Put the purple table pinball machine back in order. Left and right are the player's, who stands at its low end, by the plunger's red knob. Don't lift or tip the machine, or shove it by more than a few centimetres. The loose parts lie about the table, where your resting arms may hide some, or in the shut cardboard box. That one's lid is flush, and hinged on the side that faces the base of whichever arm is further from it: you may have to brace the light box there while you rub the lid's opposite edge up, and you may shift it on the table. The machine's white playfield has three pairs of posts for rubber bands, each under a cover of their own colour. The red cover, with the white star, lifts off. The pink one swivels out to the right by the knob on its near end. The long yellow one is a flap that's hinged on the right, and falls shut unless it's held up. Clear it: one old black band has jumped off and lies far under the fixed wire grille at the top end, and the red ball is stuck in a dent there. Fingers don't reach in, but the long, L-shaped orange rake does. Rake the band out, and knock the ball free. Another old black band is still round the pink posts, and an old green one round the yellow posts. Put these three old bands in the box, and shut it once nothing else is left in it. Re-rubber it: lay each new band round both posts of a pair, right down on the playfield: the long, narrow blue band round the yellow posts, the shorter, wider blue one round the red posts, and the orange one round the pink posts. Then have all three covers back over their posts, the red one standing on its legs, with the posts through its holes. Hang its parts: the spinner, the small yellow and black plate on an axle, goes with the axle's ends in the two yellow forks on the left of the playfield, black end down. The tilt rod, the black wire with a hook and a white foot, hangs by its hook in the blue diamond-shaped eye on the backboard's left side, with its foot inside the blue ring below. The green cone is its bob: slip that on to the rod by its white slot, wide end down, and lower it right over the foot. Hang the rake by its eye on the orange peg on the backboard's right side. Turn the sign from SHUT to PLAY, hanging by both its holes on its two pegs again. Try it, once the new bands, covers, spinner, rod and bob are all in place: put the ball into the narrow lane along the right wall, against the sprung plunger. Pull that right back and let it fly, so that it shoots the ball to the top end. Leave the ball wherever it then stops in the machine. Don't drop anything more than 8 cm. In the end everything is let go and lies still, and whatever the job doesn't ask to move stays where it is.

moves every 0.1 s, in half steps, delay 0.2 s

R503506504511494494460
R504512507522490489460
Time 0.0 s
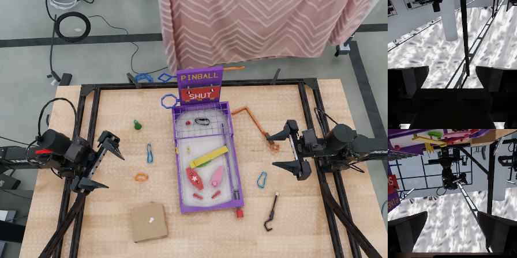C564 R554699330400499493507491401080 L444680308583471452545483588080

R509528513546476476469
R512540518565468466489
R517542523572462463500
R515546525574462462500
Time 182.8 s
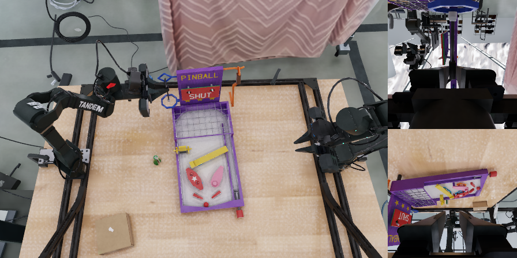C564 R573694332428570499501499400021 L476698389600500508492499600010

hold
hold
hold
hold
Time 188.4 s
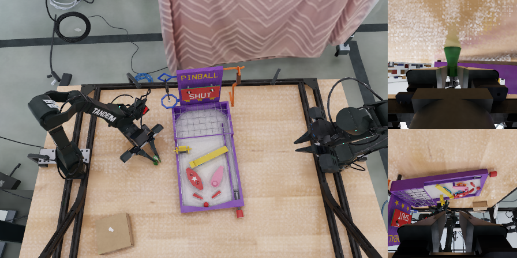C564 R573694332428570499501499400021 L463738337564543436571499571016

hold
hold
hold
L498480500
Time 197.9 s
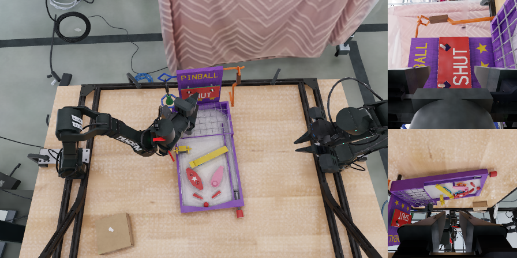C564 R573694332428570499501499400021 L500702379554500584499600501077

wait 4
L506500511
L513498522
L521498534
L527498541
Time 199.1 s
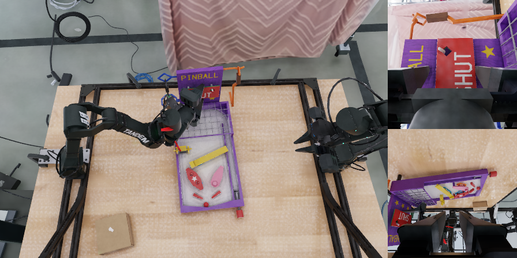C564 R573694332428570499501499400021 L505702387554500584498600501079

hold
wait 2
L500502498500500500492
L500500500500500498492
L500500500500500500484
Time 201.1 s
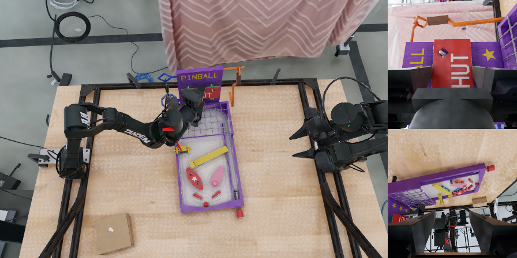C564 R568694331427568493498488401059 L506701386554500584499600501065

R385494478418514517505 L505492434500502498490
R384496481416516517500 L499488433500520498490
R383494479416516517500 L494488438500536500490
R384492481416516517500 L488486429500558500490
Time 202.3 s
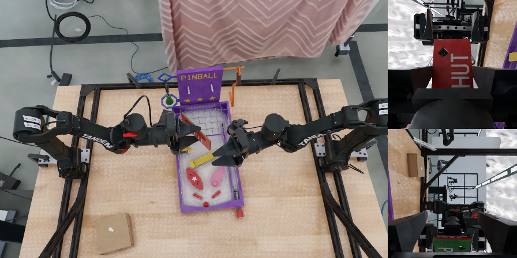C564 R510693321407501463499400500080 L502694340600500498500600499065

L489494386504582497490
L493502387504576499490
L498504390506570499490
L500506420506550499490
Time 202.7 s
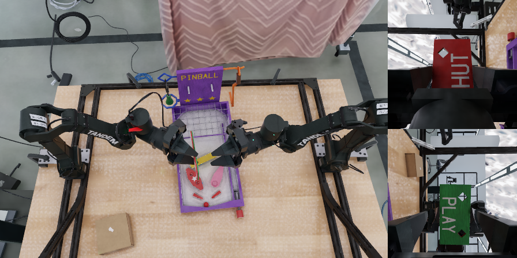C564 R509693321407501463499400501080 L499692318583499444501600499065

L499504447504534499490
L501502477502514500490
L500502492
hold
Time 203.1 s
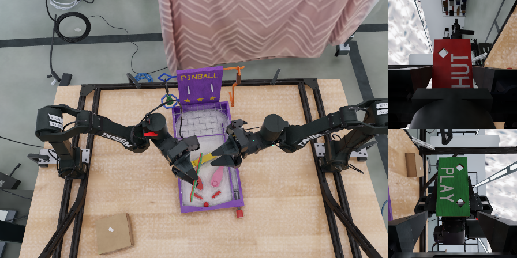C564 R509693321407501463499400501080 L499693304562500421501600501065

hold
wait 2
R487500495
R475498487
R459498480
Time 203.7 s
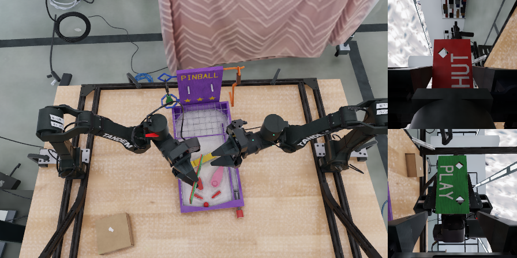C564 R509693321407501463499400501080 L499694302560501420500600501065

R449498478500502502500
R458498484
R473498489
R487500497
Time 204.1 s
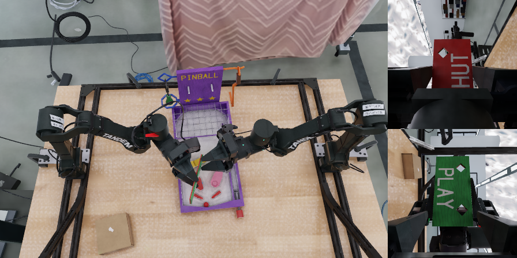C564 R501693317407501463499400501080 L499694302560501420500600501065

R496500499
hold
hold
hold
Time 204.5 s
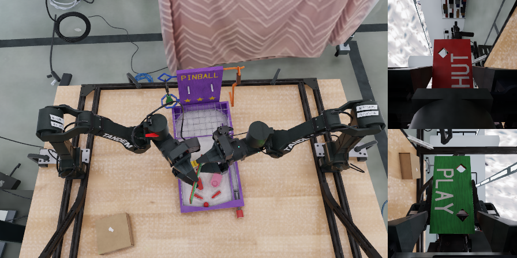C564 R498693316407500463499400501080 L499694303560501420501600501065

hold
R500500500500500500492
R500502500500500500492
R500498500500500500484
R500500500500500500484
R500500498500500500484
R498500500500500500484
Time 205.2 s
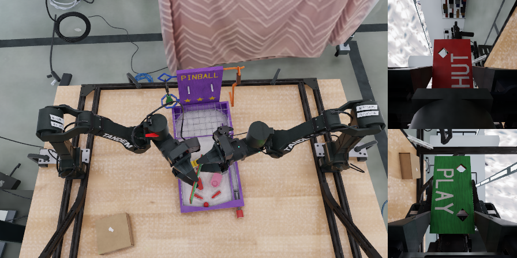C564 R498693316407500463499400501066 L499694303560501420501600501065

R500500500500500500492
R500500500500500500492
R500500500500500500492
hold
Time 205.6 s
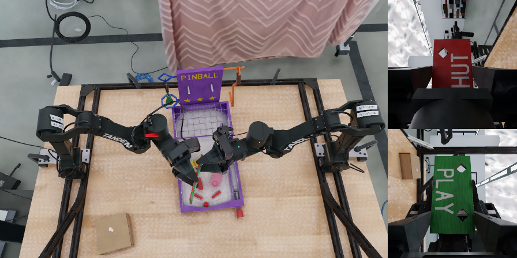C564 R498693316407500463499400501065 L499694302560501420501600501065

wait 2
L500498500500500500516
L500500500500500500516
L500500500500500498512
L500500500
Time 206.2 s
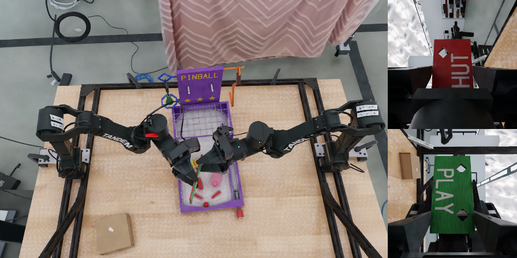C564 R498693316407500463499400501065 L499694302560501420501600501067

hold
hold
hold
L489502517
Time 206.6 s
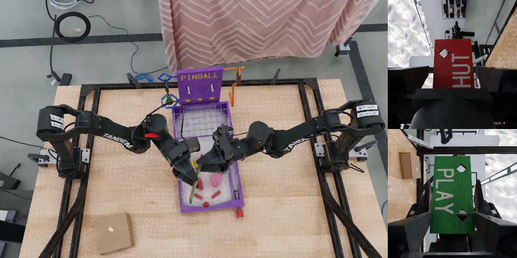C564 R498693316407500463499400501065 L499693303560500420502600501079

L478502531
L457500548506500501500
L442502555512500500500
L426504546536496497500
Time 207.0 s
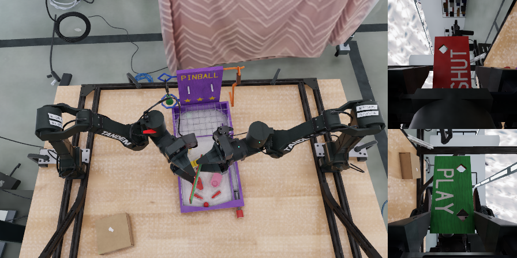C564 R498693316407500463499400501065 L496694307561500421501600501079

L417506531556496497500
R504502518500510500490 L399508525576494495500
R508504537500522500490 L390508531586494493500
R516510578498548500490 L386504533590492492500
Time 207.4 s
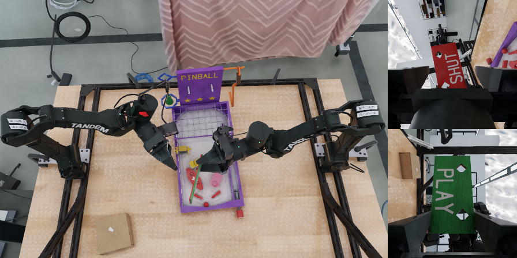C564 R498694316407501464499400501065 L480694315562522425502596529079

R524514607498568500490 L387506535589492494500
R529518625498578498490 L389504535587492495500
R532518626498580498490 L387504535589492494500
R532518628498580500490 L394502532582492493500
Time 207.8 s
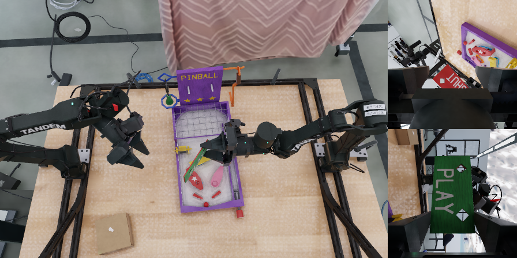C564 R502696333400501499499400501065 L458695322567558453503561579079

R532516628498580500490 L402504532576492495500
R531514620498574500490 L431502524553494497500
R529512612498570500490 L457500517534496497500
R518510596498546500490 L483498506514498497500
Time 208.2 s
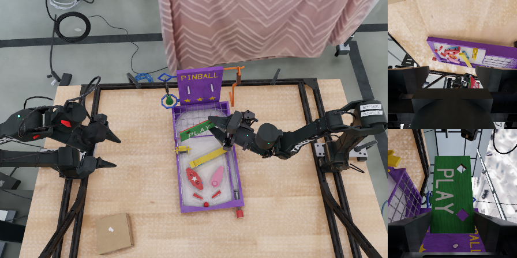C564 R508699359415501552499400501065 L437695328571570492501510600079

R507506582500524500490 L494498501
R498500560500508500490
R497500544
R496498521
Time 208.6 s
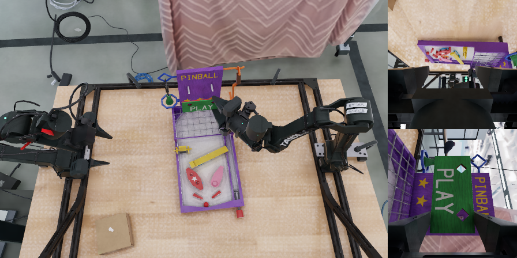C564 R511701378433501574500400501065 L433694330572569501500499600079

R499500506
hold
hold
hold
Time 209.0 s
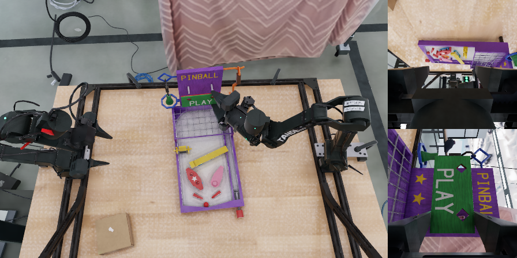C564 R511701381433502574499400501065 L433694330572569500500500600079

hold
R502498510
R502498518
R501498524
R497498527500500502490
R495500527
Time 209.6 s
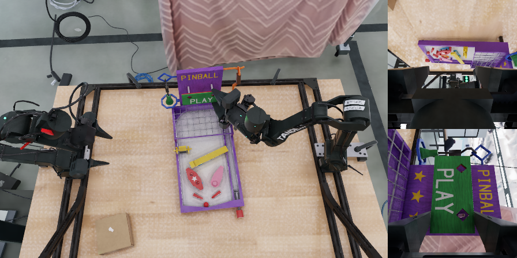C564 R511701384433502575499400502065 L433694330572569500500500600079

R498500529
R497504517
R499512506
R500510500
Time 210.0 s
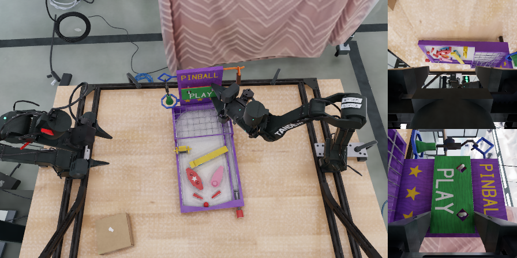C564 R511701389433501575500400501065 L433694330572569500500500600079

hold
hold
hold
hold
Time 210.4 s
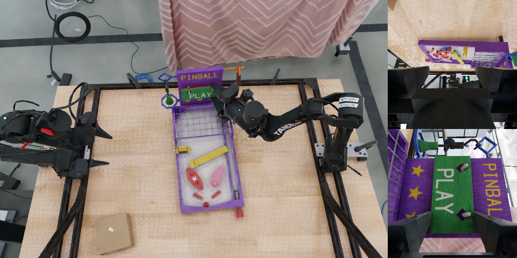C564 R511702389433501574500400501065 L433694330573569500500500600079

hold
R498500502502500500516
R498500500502500500516
R500500500500500500512
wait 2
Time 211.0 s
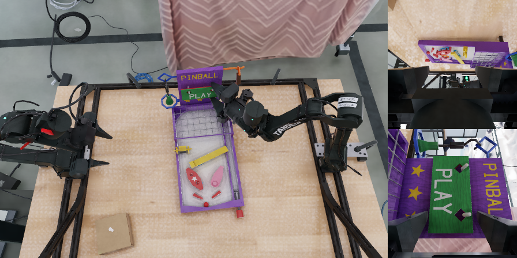C564 R511702390433501574500400501079 L433694330573569500500500600079

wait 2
R512502487
R523502473
R533506452497498495500
R537508441494496491500
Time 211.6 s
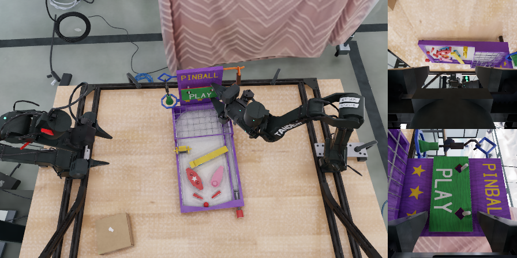C564 R512702388433501574500400501080 L433694330573569500500500600079

R518522429487486476500
R499532423481476465500
R485540405472466453500
R480544392468462445500
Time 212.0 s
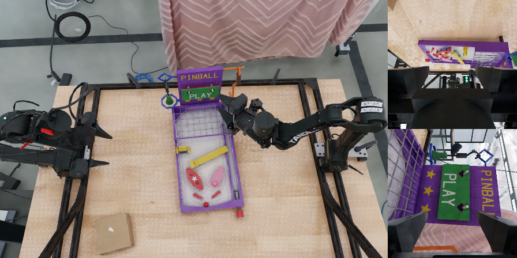C564 R517705375429512569489401507080 L433694330573569500500500600079

R479544386468460441500
R480546384468460441500
R480544384466460442500
R483546385465462440500
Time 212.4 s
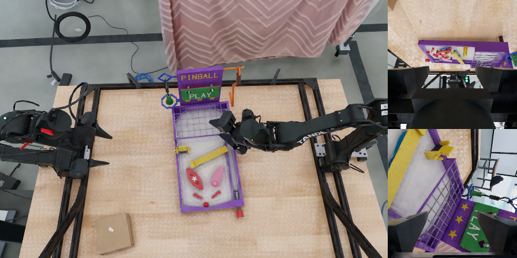C564 R513714354427553543450416519080 L433694330573569500500500600079

R485546385465460440500
R485544385468458441500
R484542383466458442500
R486540382466460442500
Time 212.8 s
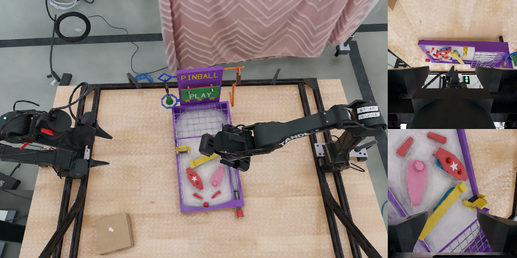C564 R510723330450586508416449517080 L433694330573569500500500600079

R488536392468462445500
R490532402472466451500
R492524432481476465500
R496514458488486480500
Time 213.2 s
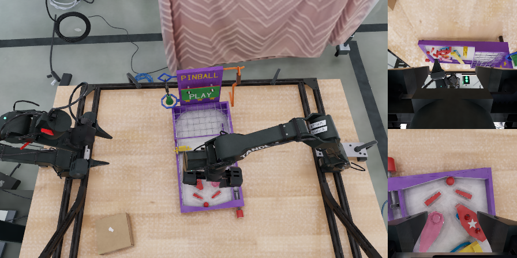C564 R507731308488597478401488499080 L433694330573569500500500600079

R498506482494494491500
R499502496
hold
hold
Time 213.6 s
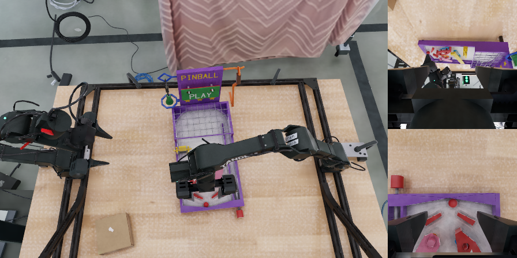C564 R507734300503595470400501491080 L433694330573569500500500600079

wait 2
R500500500500500500492
R500500500500500500492
R500500500500500500484
R500500500500500500484
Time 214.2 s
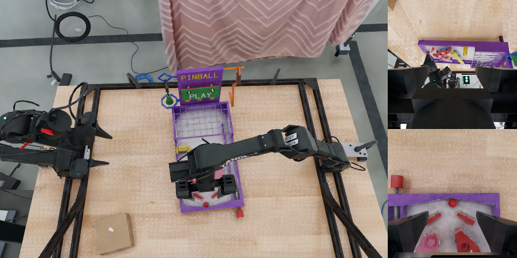C564 R507734300503595470400501491075 L433694330573569500500500600079

R500500500500500500484
R500500500500500500484
R500500500500500500484
R500500500500500500484
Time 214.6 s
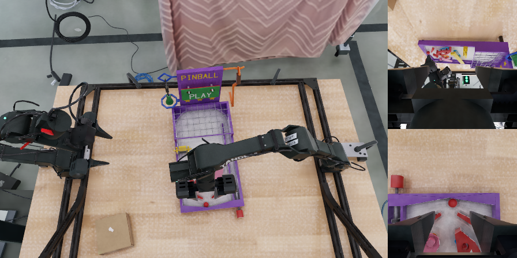C564 R507734300503595470400501491052 L433694330573569500500500600079

R500500500500500500485
R500500500500500500490
hold
hold
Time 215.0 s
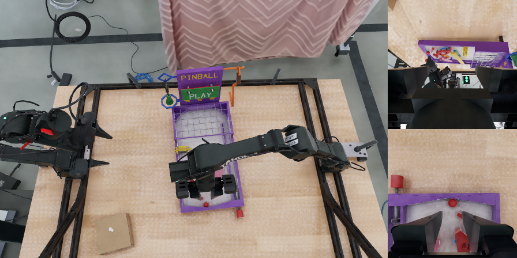C564 R507734300503595470400501491032 L433694330573569500500500600079

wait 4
R499510496
R501522494
R502536489
R502542487
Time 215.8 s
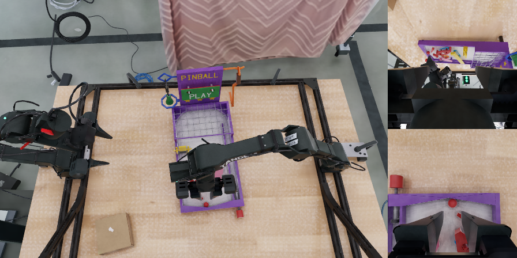C564 R507735300503595470400501491028 L433694330573569500500500600079

R502532489
R501522494
R499510496
R502506498
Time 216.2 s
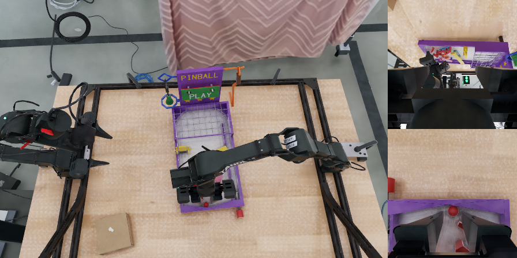C564 R507741298503595470400501490028 L433694330573569500500500600079

R502502500
hold
hold
R500500498502500500495
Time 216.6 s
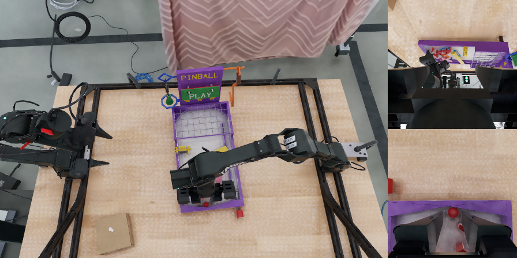C564 R507742298504595470400501491028 L433694330573569500500500600079

R500500498502500500495
R500500500500500500490
R502500502500500500490
R500500500500500500490
R500500500500500500492
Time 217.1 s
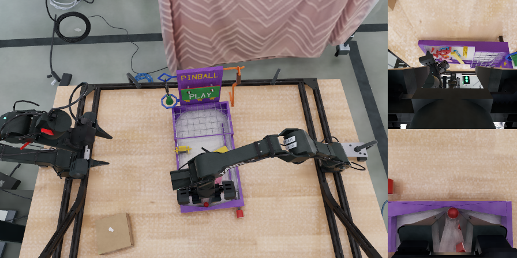C564 R507742298504596471400501491019 L433694330573569500500500600079

R500500500500500500495
R500500500500500500495
R500500500500500500505
hold
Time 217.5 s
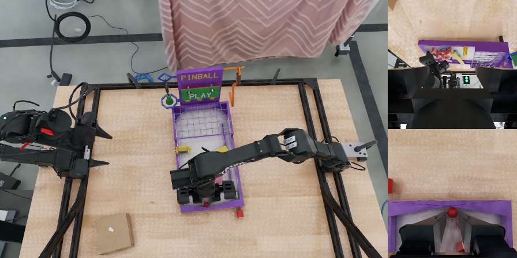C564 R507742298504596471400501491017 L433694330573569500500500600079

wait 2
R500482498
R501462496
R504448499500494502500
R508444500503486504500
R520466510507464507500
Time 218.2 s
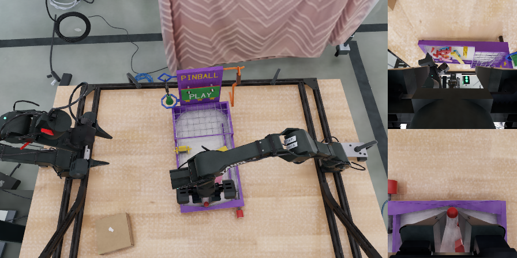C564 R507738297504596471400501490017 L433694330573569500500500600079

R531486520512446508500
R545502530516422509500
R550502537519410512500
R554502536521404512500
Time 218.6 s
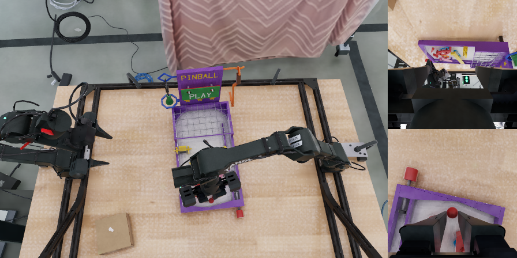C564 R512732300507597477407498462017 L433694330573569500500500600079

R554502536521404512500
R553500538521404514500
R553502538521404512500
R543500532517418511500
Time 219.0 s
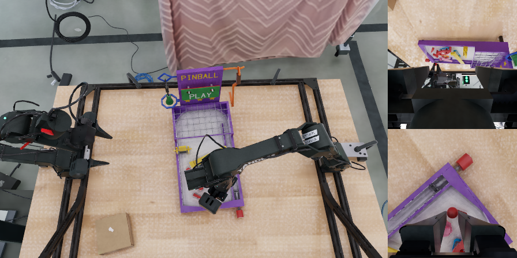C564 R523732307509600495451500413017 L433694330573569500500500600079

R536500527514432509500
R520520518507458507500
R511542512505476503500
R504542507502492502500
